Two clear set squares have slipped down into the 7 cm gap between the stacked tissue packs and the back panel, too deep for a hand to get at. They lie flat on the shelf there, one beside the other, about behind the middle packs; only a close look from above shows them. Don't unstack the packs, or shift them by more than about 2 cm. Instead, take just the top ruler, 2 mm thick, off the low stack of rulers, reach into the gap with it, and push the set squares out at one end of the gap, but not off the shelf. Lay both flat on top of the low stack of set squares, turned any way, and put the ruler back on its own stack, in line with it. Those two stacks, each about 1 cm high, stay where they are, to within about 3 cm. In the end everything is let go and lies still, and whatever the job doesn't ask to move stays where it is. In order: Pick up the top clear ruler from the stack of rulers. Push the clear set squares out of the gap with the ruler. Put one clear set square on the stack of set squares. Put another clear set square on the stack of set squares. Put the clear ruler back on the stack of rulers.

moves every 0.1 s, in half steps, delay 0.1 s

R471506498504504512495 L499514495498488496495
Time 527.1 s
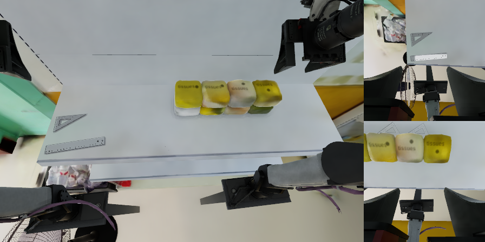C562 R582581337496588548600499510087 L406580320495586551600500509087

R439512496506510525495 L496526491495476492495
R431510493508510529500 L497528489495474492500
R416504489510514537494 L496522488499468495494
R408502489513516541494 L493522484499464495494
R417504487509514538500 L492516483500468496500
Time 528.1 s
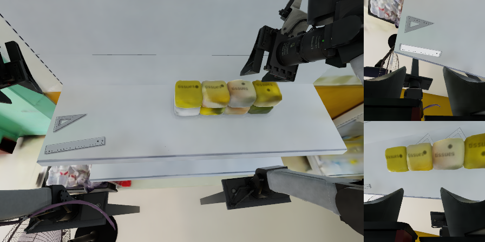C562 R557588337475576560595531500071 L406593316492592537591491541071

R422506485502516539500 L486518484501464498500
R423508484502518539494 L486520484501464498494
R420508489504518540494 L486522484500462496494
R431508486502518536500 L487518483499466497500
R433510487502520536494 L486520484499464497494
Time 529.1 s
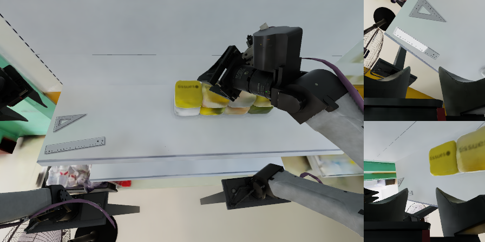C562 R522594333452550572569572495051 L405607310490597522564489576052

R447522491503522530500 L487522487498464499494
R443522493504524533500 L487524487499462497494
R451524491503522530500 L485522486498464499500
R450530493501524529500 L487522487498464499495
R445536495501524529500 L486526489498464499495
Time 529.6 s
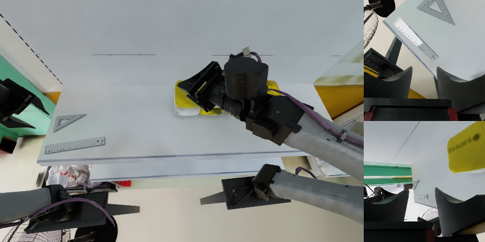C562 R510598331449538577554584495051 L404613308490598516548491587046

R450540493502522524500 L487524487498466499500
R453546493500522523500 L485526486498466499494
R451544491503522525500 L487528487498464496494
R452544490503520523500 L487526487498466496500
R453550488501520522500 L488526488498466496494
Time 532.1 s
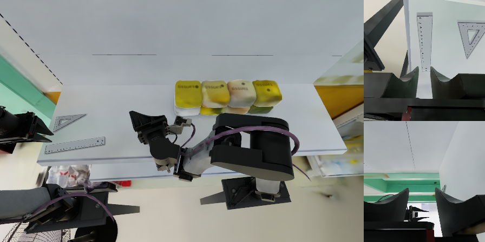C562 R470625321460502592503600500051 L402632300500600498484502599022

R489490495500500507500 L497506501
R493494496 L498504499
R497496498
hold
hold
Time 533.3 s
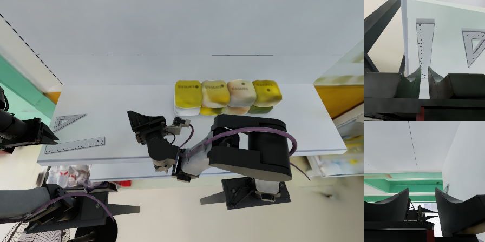C562 R469624321460500592500600500051 L402640300500600499480501598010

L518534501
L516528500
L512516500
L509514501
L507514504
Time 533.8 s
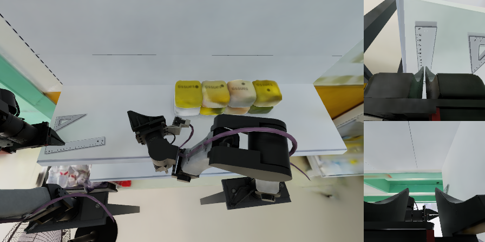C562 R469623321460500592500600500051 L403646300500600500479500598002

L508510502
L508510502
L508512502
L508514502
L509514501
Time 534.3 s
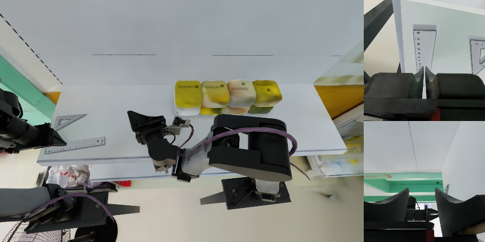C562 R469623321460500592500600500051 L403649300499600500479500598002

L506508501
L506504501
L506500501
L505500503
L505500503
L505500503
L505500503
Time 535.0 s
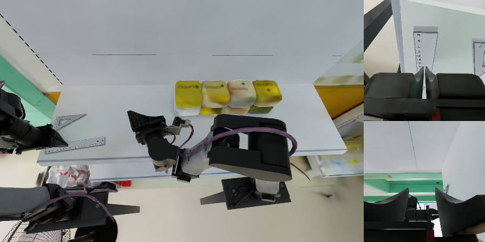C562 R469623321460500592500600500051 L404651300500600500479500598002

L503500502
hold
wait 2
L500502500
L500504500
L501504498
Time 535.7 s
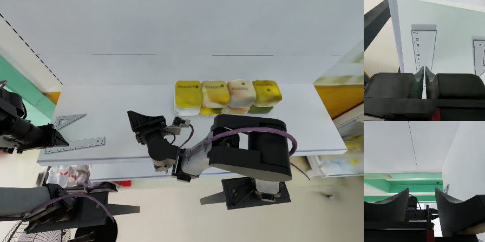C562 R469623321460500592500600500051 L404651300499600500480500598002

hold
hold
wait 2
L500504500
L500506500
L500504500
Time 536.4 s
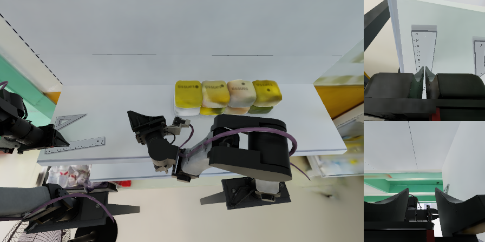C562 R469623321460500592500600500051 L404651300499600500480500598002

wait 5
L501504498
L501508498
L501508498
L501506498
L499506497
L499506497
L499506497
L499506497
L499506497
L499506497
L499506497
L499506497
L499506497
L499506497
L499506497
L499498497
L499492497500498500500
L503492499
L507490500
L506492501502500501540
L504492500502500501540
L502492501502500501525
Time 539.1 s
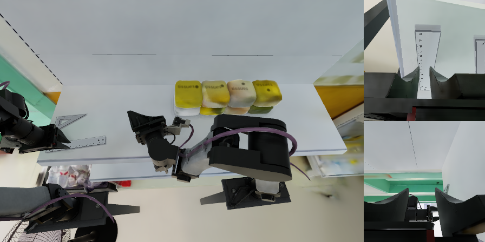C562 R469623321460500592500600500051 L405651300500600500481500598041

L499492502
L498492499
L497492501
L497492501
L497492501
L497496501
L496500502
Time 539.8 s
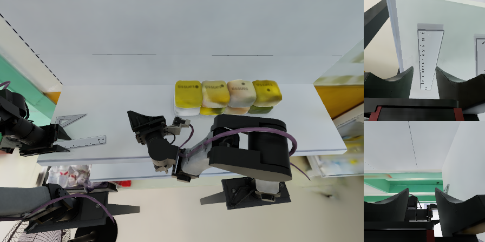C562 R469623321460500592500600500051 L405651300500600500480500598043

L497504501
L498506499
L498504499
hold
hold
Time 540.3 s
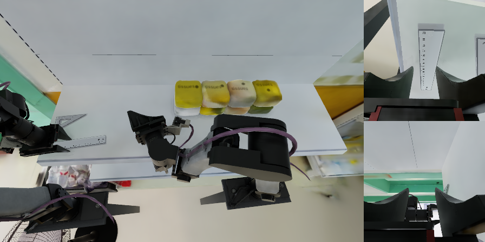C562 R469623321460500592500600500051 L405651300500600500480499598043

hold
hold
hold
L500502500
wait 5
L498502499
hold
hold
hold
hold
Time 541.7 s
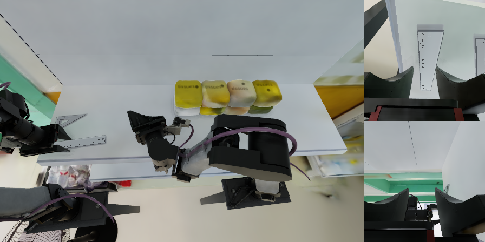C562 R469623321460500592500600500051 L405652301500600501480499598043

L501502498499500502474
L501500498499500502474
L501500494496500500485
L500502496
L500502496
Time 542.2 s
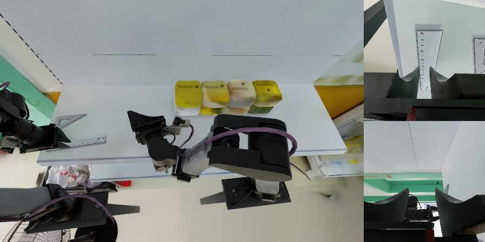C562 R469623321460500592500600500051 L405651301499600502480498598018

hold
L499496497
L498492499497498501500
L500492504
L501492514
L502492520
L500492519503500499525
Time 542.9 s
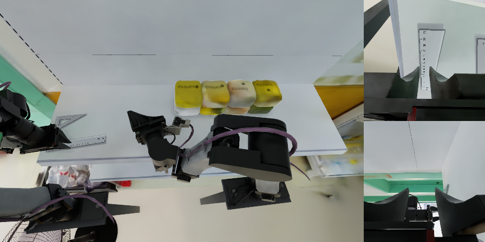C562 R469623321460500592500600500051 L406651300499600500479500598018

L500492516503500499525
L500492516504500500515
L500492516
L498492515
L496492514
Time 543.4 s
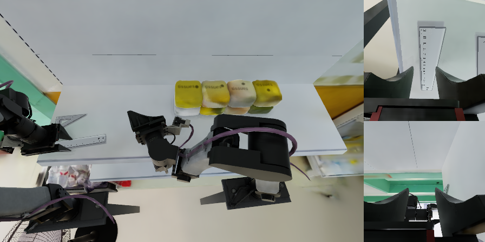C562 R469623321460500592500600500051 L406651301499600499479501598042

L497496512
L499500509
L500504507
L500506507
L501504505
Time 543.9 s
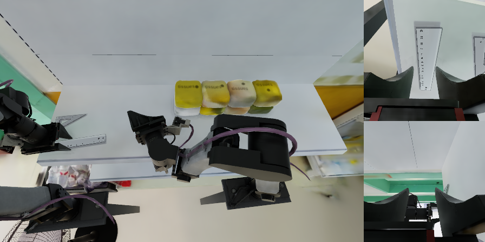C562 R469623321460500592500600500051 L406651302498600500479500598042

L501502503
hold
hold
hold
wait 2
L503502499
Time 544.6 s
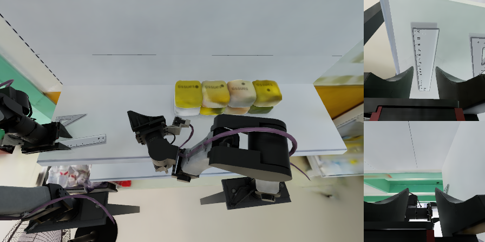C562 R469623321460500592500600500051 L405652302498600500479499598042

L504502498
L504502498
L504502498
L504502498
L504502498
L502502497
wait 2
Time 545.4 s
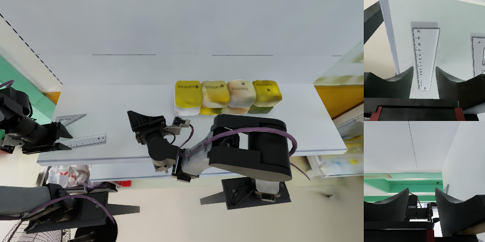C562 R469623321460500592500600500051 L406652302499600500479499598042

hold
hold
hold
hold
hold
hold
hold
hold
L500498500
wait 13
L500498500500500500475
L500498500500500500475
L500500500500500500485
L499500502500500500487
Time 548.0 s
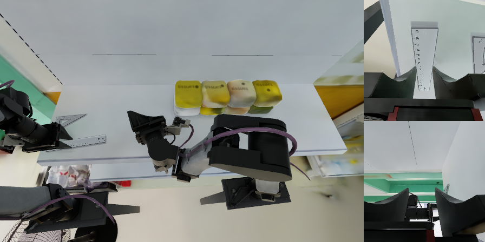C562 R469623321460500592500600500051 L406652302499600501479499598031

L500500500500500500487
L500500500500500500487
L500478500
L500456500
L495458509
L489470522508500502490
L492484516
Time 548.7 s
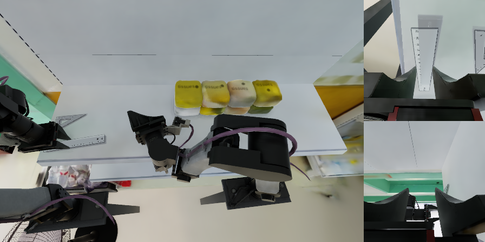C562 R469623321460500592500600500051 L406647301499600500479500598031

L495490511
L494490513
L495492511
L497494510
L500498504
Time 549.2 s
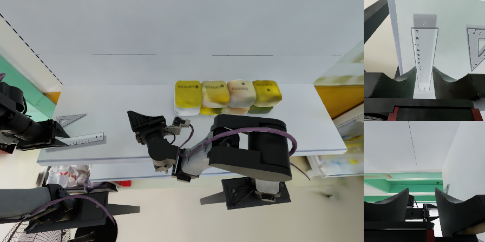C562 R469623321460500592500600500051 L406646302499600501479499598031

hold
hold
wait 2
L516468508
L534434518
L548422541503502502490
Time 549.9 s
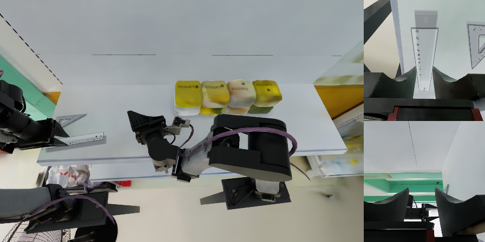C562 R469623321460500592500600500051 L409642302501600497482503598031

L555428552510502503490
L562448552508502502490
L566462549503502502490
L552478538502500501490
L552486538500500500490
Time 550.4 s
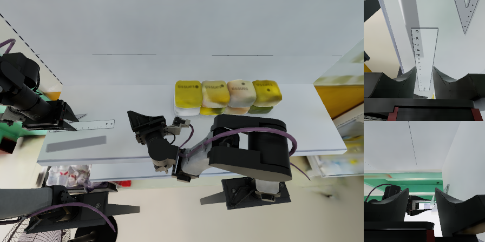C562 R469623321460500592500600500051 L421630313499600502491498600031

L556486539500504500490
L552488538
L553488537500504500490
L551488536497504501490
L551488536499504502490
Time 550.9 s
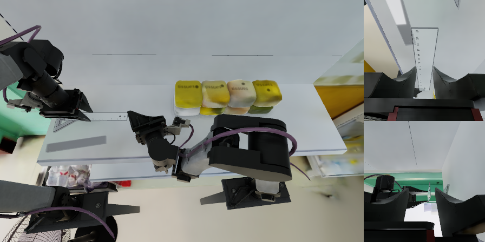C562 R469623321460500592500600500051 L432627320500600501499499600031

L532496524
L526496518499498502490
L525496517499500502490
L526496518
L521500515499500502490
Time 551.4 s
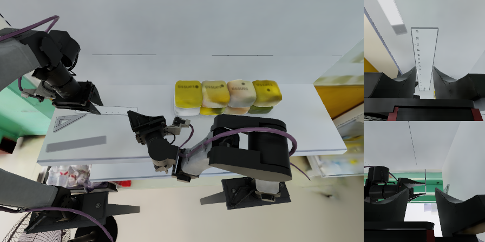C562 R469623321460500592500600500051 L439625325500600502503498600031

L518500513
L516500512499498502490
L514500511499500502490
L514500511
L515502509
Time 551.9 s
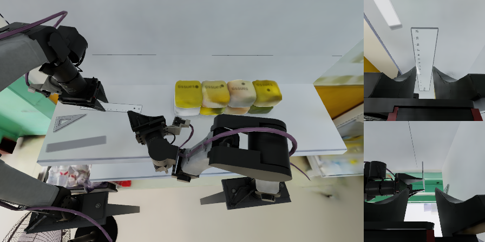C562 R469623321460500592500600500051 L442624327500600502505498600031

L510502506
L505504503
L502504501
L502504501
L502504501
L502506501
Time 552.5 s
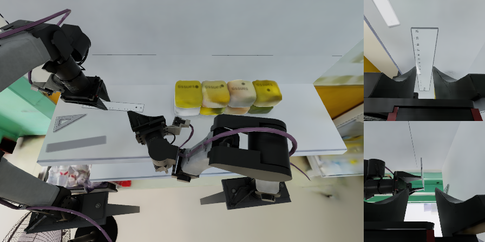C562 R469623321460500592500600500051 L444623328500600502506498600031

L500504500
hold
hold
hold
hold
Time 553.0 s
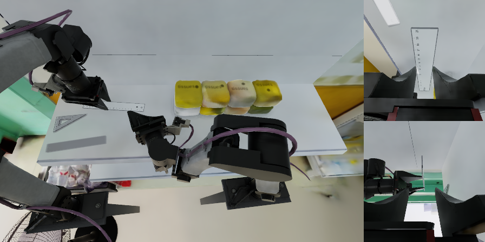C562 R469623321460500592500600500051 L444624328500600501504499600031

hold
hold
R484504514500500500495
R471506525500500500495
R470504526
R474502531500500500489
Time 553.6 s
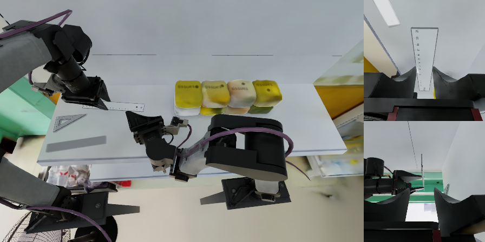C562 R466624322459500591500600500047 L444624328499600501504499600031

R483500536500502500489
R482500538500502500494
R487502529
R487502525500500500489
R487502525501500498489
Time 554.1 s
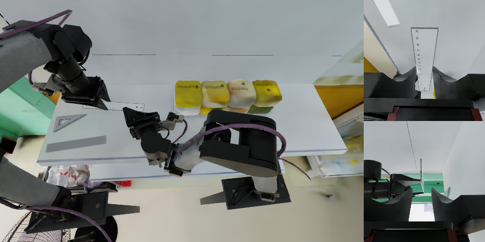C562 R464624326460500592500600500034 L444624328499600501504499600031

R488502528499500497494
R490502529
R490500529
R490498524
R490500520
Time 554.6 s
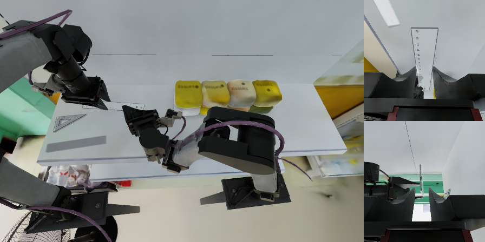C562 R462624329460501592501600500026 L444624328499600501504499600031

R493502515
R493502515
R496502514
R496502514
R497500512
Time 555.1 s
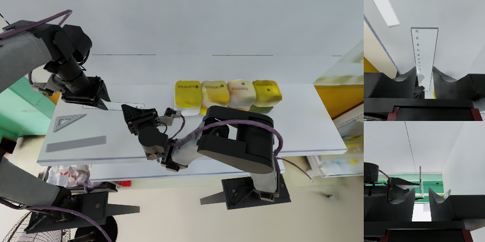C562 R462624330460501592501600500026 L444624328499600501504499600031

R499500506
hold
hold
hold
R500500500500500500474
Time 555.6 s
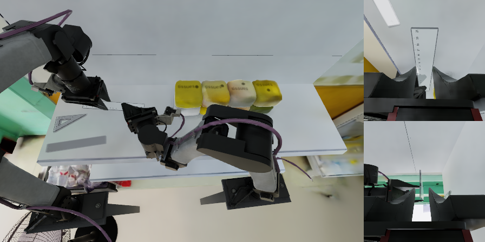C562 R462624331460501592501600500026 L444624328499600501504499600031

R500500500500500500474
R500500500500500500489
hold
hold
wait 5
L500502500500502500525
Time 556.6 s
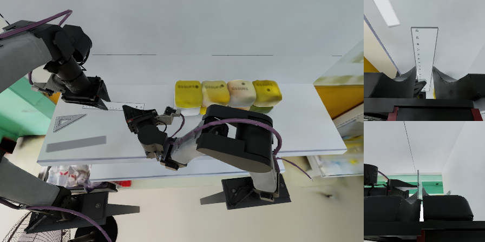C562 R462624331460501592501600499002 L444624328499600501504499600031

L500502500500502500525
L500500500500502500519
hold
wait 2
L501492503500502500510
L502482504500500500510
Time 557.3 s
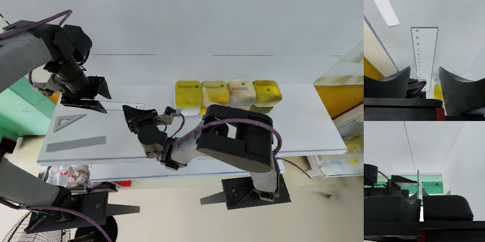C562 R462624331460501592501600499002 L444624328499600501504499600057

L481462507502498497515
L463442515508498495510
R508488507500498488499 L439446526513492489509
R515478514499496474499 L424458536517488484500
R518460513501496475499 L437468530515490483500
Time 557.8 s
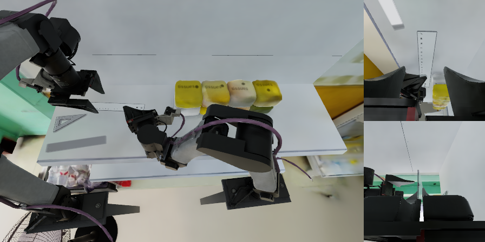C562 R462629332460508591511599497002 L435619328501600499500501600077

R520430510505494480499 L441468532519490481500
R519434507504492474499 L438468537521490480500
R519448507503494472499 L439470538521490480500
R519444511504494474499 L437470539521490480506
R518438513505492473499 L436474543520490479506
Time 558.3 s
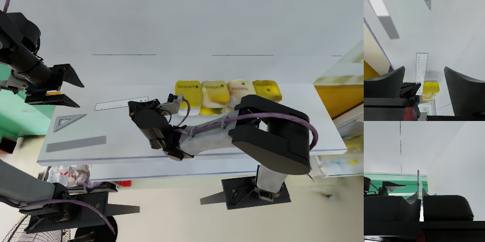C562 R466623334460517590530595496002 L422617332509599506490495599078

R515438514505492477499 L440476541519490481500
R514434516507492476499 L437476541520490479500
R516438517507492474499 L432474543522490479500
R517446515506492475499 L436474540520490482500
R521442520505492473499 L462476531517494487500
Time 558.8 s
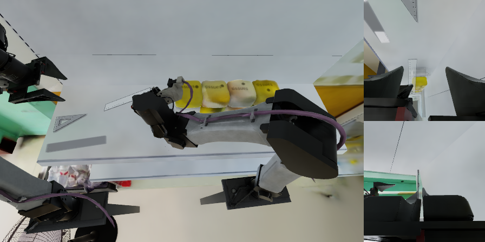C562 R470619338461527588550586496002 L408616337519597514480490597082

R523442523505492468499 L486478522514500492500
R525438529506490464499 L499478518513500494500
R525436532508490463499 L495480516511500497500
R527440533508490463499 L493480515511498497500
R529444534507490462499 L492480516510498499500
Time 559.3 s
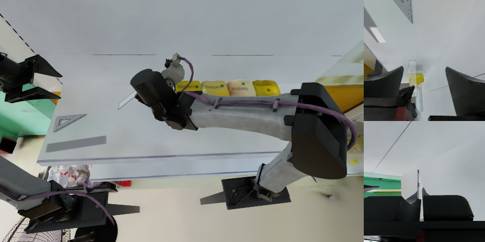C562 R476615344467539586572569496002 L406616339523596516478488597082

R530448535506488459499 L493484512508498498500
R528452538506488459499 L495490509
R528464538505488456499 L498496503
R528478538505488454499
R528488538504490451499
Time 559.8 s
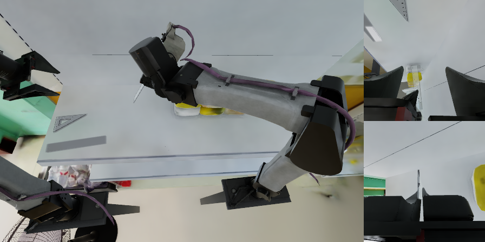C562 R483606353475548584589545501002 L405613341524595520477485596082

R530488539502490450499
R528484538502490454499
R526484534505492461499
R522486530505492465499
R516492519504496474499
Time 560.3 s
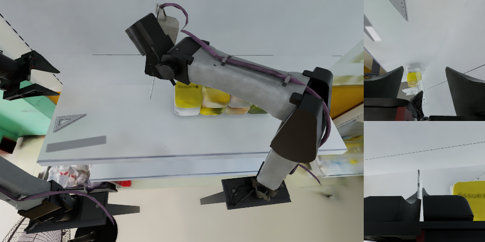C562 R488604359484555582598520506002 L405613341524595521477485596082

R517492518505498477499
R518492516504498479499
R521490520505500477499
R520490521505500477499
R520490521505500477499
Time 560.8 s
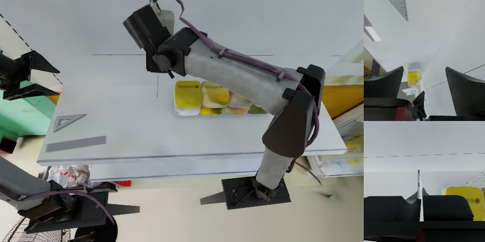C562 R489603362487557581599510509002 L405613341524595521477485596082

R519492519505500480499
R517492515507502485499
R514494508505502489499
R513496506505504491499
R510496506504504493499
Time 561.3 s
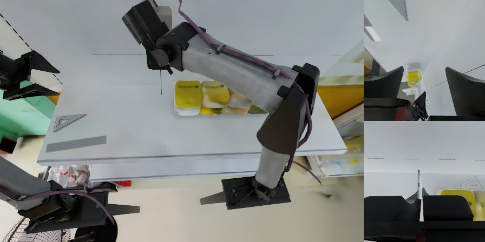C562 R490603363490557581599503510002 L405613341524595521477485596082

R510496506504504493499
R509496505503502495499
R506498501
hold
hold
